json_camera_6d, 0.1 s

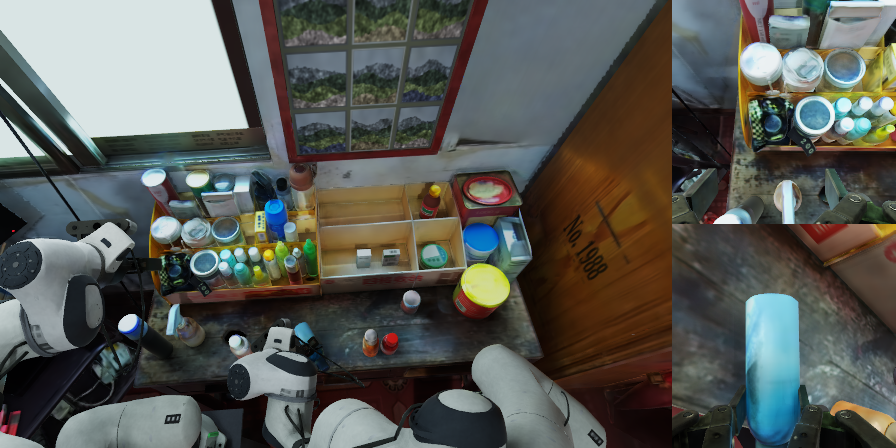R -68 364 1087, 38 12 92, 69 -69 -20, 44. L -465 101 891, -1 12 99, 100 -7 2, 88. Camera 1179, -2 -55 -83
{"right": {"position": [-0.068, 0.364, 1.087], "rotation": [-0.611, -0.711, 0.348, 0.693, -0.693, -0.199], "gripper": 0.044}, "left": {"position": [-0.465, 0.101, 0.891], "rotation": [-0.076, -0.990, 0.117, 0.997, -0.074, 0.017], "gripper": 0.088}}

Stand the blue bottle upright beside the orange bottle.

{"right": {"position": [-0.061, 0.350, 1.081], "rotation": [-0.749, -0.523, 0.407, 0.477, -0.852, -0.217], "gripper": 0.004}, "left": {"position": [-0.465, 0.101, 0.891], "rotation": [-0.076, -0.990, 0.117, 0.997, -0.074, 0.017], "gripper": 0.088}}
